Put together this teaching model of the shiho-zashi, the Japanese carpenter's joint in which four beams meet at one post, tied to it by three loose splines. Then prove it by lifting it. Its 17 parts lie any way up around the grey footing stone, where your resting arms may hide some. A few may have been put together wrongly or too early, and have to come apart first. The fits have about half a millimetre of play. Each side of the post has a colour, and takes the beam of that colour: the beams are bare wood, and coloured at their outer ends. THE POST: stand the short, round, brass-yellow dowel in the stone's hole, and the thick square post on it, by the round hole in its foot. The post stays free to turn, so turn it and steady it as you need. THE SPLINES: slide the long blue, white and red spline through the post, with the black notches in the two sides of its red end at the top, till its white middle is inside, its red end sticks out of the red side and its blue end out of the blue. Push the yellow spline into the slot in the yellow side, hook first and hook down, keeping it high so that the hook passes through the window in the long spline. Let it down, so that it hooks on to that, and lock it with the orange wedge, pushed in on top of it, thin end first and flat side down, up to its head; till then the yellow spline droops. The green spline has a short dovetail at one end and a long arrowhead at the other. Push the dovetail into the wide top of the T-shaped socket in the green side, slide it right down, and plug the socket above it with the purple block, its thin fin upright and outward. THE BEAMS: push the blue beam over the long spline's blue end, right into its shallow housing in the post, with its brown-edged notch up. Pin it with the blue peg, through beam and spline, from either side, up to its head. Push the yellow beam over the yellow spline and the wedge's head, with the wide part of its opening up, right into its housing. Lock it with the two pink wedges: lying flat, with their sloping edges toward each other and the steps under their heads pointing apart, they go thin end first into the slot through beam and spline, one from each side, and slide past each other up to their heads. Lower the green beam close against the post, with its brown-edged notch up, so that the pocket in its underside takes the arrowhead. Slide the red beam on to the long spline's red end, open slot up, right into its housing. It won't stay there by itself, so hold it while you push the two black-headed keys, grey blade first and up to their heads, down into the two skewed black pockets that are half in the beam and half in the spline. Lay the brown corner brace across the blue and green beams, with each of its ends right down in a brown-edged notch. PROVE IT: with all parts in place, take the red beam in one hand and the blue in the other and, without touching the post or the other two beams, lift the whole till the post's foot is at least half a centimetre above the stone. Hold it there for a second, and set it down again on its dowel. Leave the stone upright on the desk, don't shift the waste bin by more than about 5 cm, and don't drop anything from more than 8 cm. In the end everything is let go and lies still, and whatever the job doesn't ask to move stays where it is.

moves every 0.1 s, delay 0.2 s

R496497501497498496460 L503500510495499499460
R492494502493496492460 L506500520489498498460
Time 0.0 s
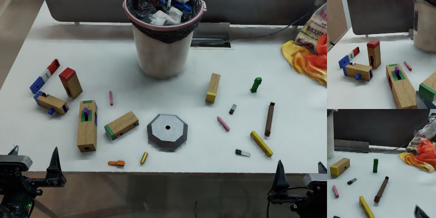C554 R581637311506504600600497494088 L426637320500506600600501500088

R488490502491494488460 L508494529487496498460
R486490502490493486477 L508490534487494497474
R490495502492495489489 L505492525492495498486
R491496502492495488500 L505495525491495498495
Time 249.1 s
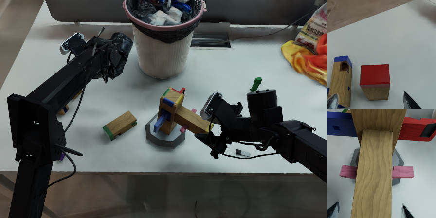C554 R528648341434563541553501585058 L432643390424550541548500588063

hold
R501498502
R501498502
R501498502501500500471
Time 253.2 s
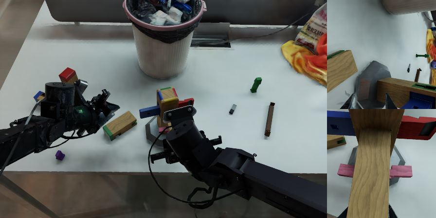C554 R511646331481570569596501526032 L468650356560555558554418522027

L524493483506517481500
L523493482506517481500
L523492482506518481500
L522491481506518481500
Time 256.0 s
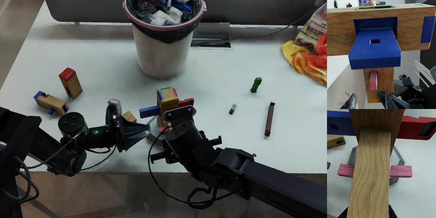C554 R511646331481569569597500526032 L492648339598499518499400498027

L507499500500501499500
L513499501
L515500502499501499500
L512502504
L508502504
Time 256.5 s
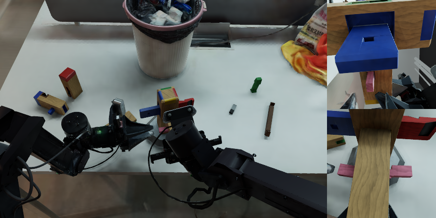C554 R511646331481569569597500526032 L495647339599498516498400497027

L507502503
L507503503
L508503503
L508504504
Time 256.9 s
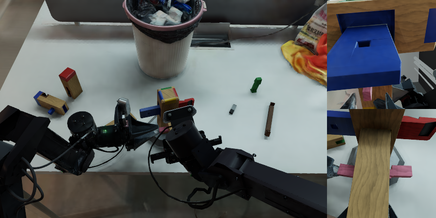C554 R511646331481569570597500526032 L499646339599497515498400496027

L506504504
L503504503
L501504502
L500504502
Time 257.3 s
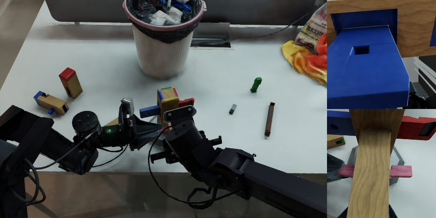C554 R511646331481569570597500526032 L501646339599497515498400497027

L500504502
L500504502498500500473
L500503502498500500473
L500501501499500500486
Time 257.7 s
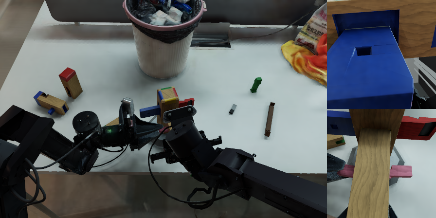C554 R511646331481569570597500526032 L501647339599498516498400497021

L500500501499500500494
L500500501499500500494
L500500500500500500494
hold
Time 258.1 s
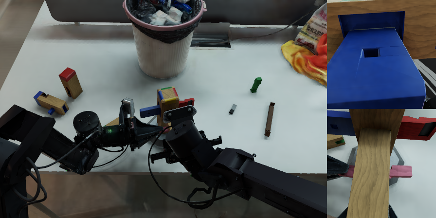C554 R511646332481569570597500526032 L501647340599498516498400498007

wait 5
L496500499
L492500498
L487500496
L483500495
L489500496
L491500496
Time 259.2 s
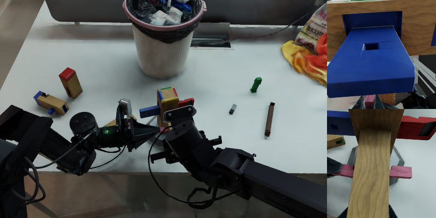C554 R511646332481569570597500526032 L498647339599498516498400498007

L491500496
L490500496
L493500496
L493500496
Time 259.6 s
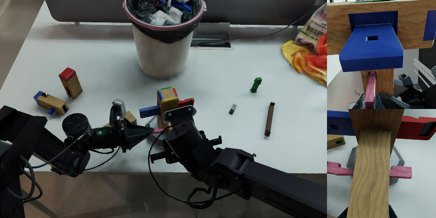C554 R511646332481569570597500526032 L494648339599498517498400498007

L493500496
L492499496
L493499496
L496497496
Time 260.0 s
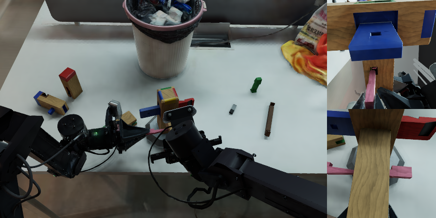C554 R511646332481569570597500526032 L492648338599498517498400499007

L498496497
L500496497
L500497498
L500497498
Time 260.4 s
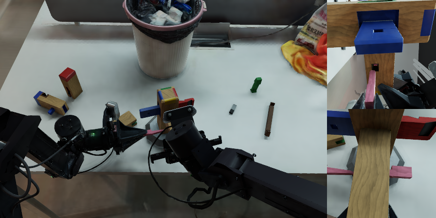C554 R511646332481569570597500526032 L490648338599498517498400499007

L500497498
L500497498
hold
hold
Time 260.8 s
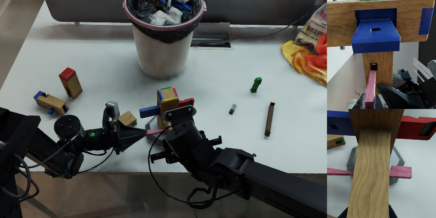C554 R511646332481569570597500526032 L490648337599498516498400499007

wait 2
L500500500513500503494
L500500500527499506494
L500501500544499509494
L500502501554498511494
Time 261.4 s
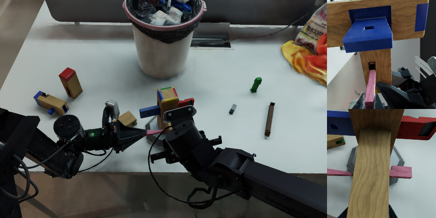C554 R511646332481569570597500526032 L490647337599498516499401489007

L500502501561498512494
L500501501563498513494
L500501500565498513494
L500501500565498513494
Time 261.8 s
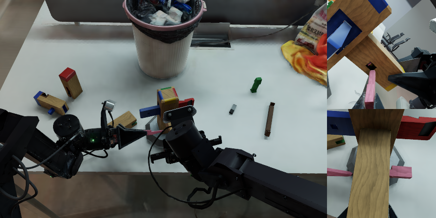C554 R511646332481569570597500526032 L490647337599498515509429431007

L500501500566498513494
L500501500566497513494
L500501500566497513494
L501500500565498513494
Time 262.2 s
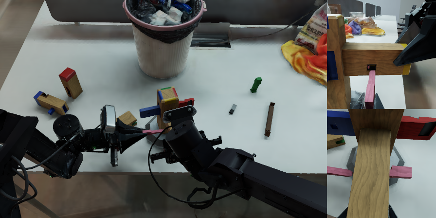C554 R511646332481569570597500526032 L490647337599498515515502401007

L501500501565498513494
L501501501564498513494
L500502501561498513494
L500502500559498512494
